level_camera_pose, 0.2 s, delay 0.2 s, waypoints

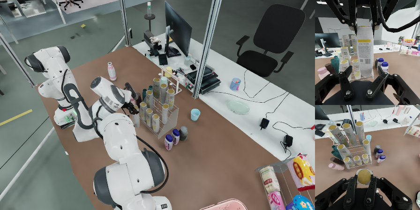R -135 873 716, 44 86 25, 50 0 -87, 42. L -166 977 702, 86 22 45, 47 0 -89, 88. Camera 1262, 0 76 65, 100 0 0
R466718429544586525550500413042 L458744425586522545547500411088

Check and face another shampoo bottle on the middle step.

R466718429544586525550499413002 L463746427587522545546500411075
